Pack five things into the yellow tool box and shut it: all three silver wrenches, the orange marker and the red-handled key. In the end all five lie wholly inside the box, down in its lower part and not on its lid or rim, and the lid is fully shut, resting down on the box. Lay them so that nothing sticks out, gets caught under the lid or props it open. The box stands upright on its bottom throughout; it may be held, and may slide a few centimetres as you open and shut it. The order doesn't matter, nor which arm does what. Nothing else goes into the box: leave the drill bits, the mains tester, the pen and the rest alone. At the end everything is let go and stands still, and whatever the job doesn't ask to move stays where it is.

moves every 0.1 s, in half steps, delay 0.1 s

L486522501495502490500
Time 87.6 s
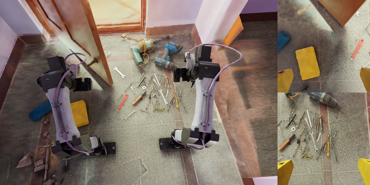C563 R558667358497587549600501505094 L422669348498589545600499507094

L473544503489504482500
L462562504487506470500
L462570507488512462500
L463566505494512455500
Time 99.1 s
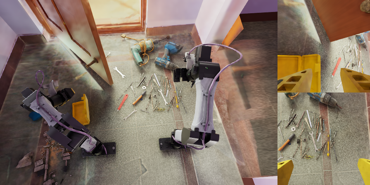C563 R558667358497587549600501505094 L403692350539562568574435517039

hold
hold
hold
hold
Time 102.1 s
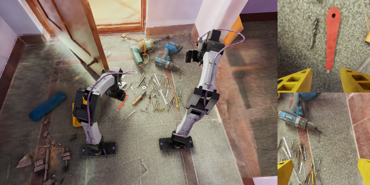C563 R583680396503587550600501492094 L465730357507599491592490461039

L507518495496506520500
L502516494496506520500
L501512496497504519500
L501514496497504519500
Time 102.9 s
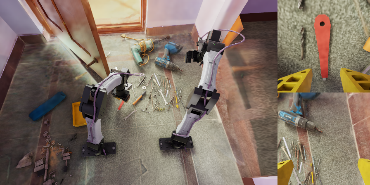C563 R584680396503587549600501492094 L470734357500599488589495455039

L487504494499500513500
L488504492499500513500
L488504492499500513500
L491504492498500511500
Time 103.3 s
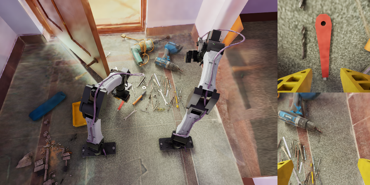C563 R584680396503587549600501492094 L469734357498599489589497455039

L493504493498500509500
L494504495
hold
hold
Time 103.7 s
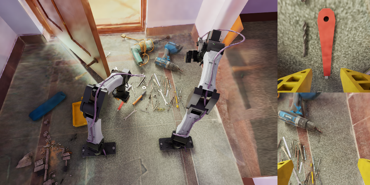C563 R584680396503587549600501492094 L468735356493599488590500455039

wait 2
L499514492
L498528485
L498528485
L500528494
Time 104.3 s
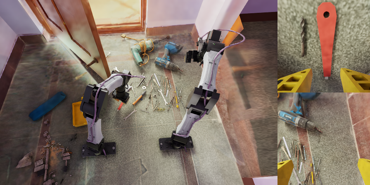C563 R584680396503587549600501492094 L467737354492599486589501455039

L505524507507498495500
L503528508505498497500
L502524504
L503522505
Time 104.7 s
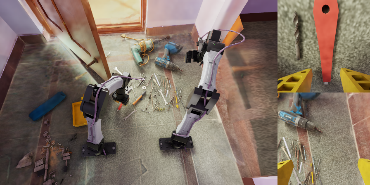C563 R584680396503587549600501492094 L467740354493599487590501456039

L502524504
L501526501
L500528500
L501526501
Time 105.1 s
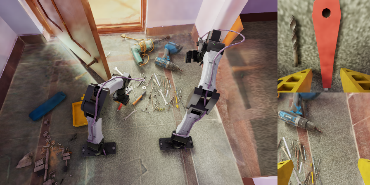C563 R584680396503587549600501492094 L468743354493599487590501456039

L501520501
L501518501
L501518501
L501518501
L501518501
L501518501
L501518501
L501520501
L501518501
L501518501
L501520501
L501520501
L501518501
L501518501501500499461
L501518501501500499461
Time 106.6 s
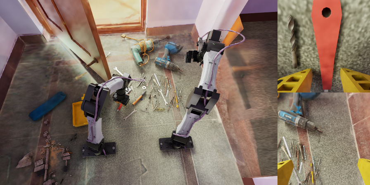C563 R584680396503587549600501492094 L468743354493599487590501456028

L499518501501500499484
L499518501501500499484
L499518499501500499484
L499500499
L499484499
L499462499
L499440501
L499420501
L500404506
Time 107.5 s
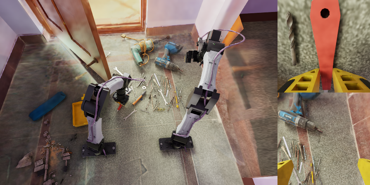C563 R584680396503587549600501492094 L468741354492599485590501456017

L500418503505500497490
L499438499
L498460496
L497468497
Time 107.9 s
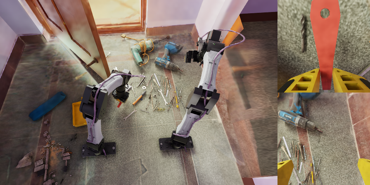C563 R584680396503587549600501492094 L468734354492599486590501456017

L500470503
L500470506507500495490
L502472507507500495490
L503478505505500497490
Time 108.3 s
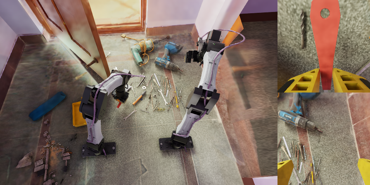C563 R584680396503587549600501492094 L468732354492599486590501456017

L503488503
hold
L499504499
hold
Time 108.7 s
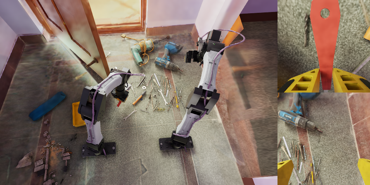C563 R584680396503587549600501492094 L468730354493599488590501456017

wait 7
L478496491499496499490
L457490486498490496490
L435478480500486494490
L422464479504482493490
L425452479508482491490
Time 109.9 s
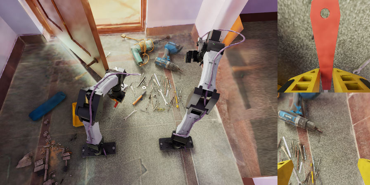C563 R584680396503587549600501492094 L461729353495599487592500461017

L429450477508484491490
L432450477508484491490
L435452477508486491490
L436452475508486491490
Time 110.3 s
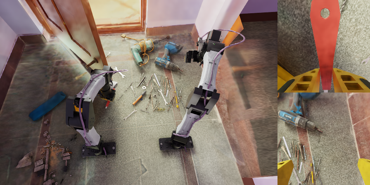C563 R584680396503587549600501492094 L449720352500600494596498471017

L436452475509486492490
L438452474511486491490
L438452474512486492490
L438452474511486494490
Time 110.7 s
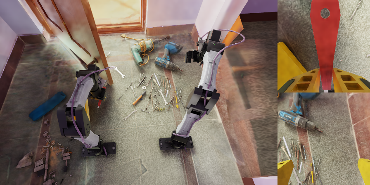C563 R584680396503587549600501492094 L437711349503600501598497481017

L439452475511486494490
L436456475510486495490
L435454480512484495490
L432460480511484497490
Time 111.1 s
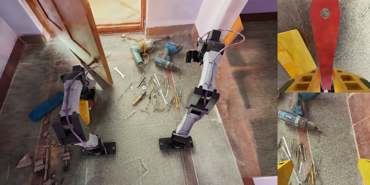C563 R584680396503587549600501492094 L426705345504600506600496491017

L429468480510482495490
L429488480502482494490
L429506480497482492490
L437530484491486486490
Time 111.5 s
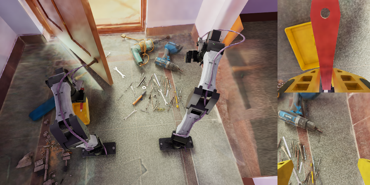C563 R584680396503587549600501492094 L413701340505600509600495504017

L441550488485486484490
L453560490483488483490
L466558494486492482490
L474550496489494485490
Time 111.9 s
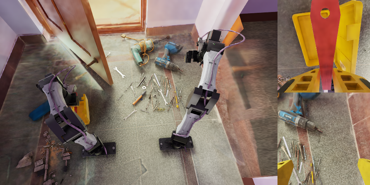C563 R584680396503587549600501492094 L404708337511599500598489514017

L484536500494496489490
L490534499495496490490
L494532498495496490490
L494536495494496489490
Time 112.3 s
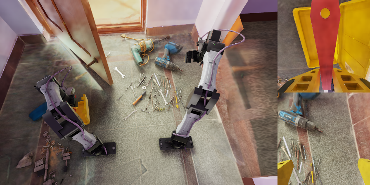C563 R584680396503587549600501492094 L401712336515599495598486517017

L495538493494496489490
L497536495494496489490
L497532495495496490490
L498532496495496490490
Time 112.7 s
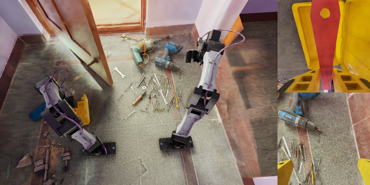C563 R584680396503587549600501492094 L400716335518598493597484519017

L498532496495496490490
L500526497495496490490
L500522497497498492490
L503516497498498493490
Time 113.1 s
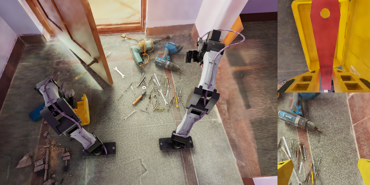C563 R584680396503587549600501492094 L399718334519598491596483520017

L503514497500498494490
L504514498500498494490
L504514498500498494490
L503512497500498494490
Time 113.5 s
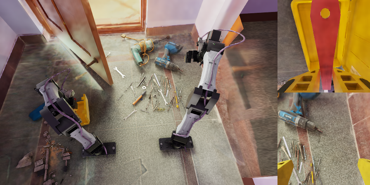C563 R584680396503587549600501492094 L399719334520598491596482520017

L501508499
L500506500
hold
hold
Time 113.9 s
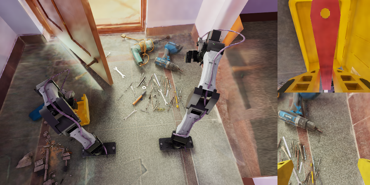C563 R584680396503587549600501492094 L399720334522597491596480521017

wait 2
L504518498
L505534497
L507552495
L504556501
